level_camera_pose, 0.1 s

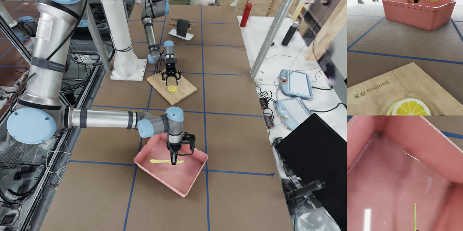R -2 897 331, -1 94 -35, -4 -35 -94, 3. L -16 952 945, 8 56 -83, -99 -1 -10, 73. Camera 996, 0 82 57, 100 0 0
R500724333499594465496465406003 L496738486508556417401499490073

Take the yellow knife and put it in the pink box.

R500737333499594465496465406000 L496740483508555417400499490074
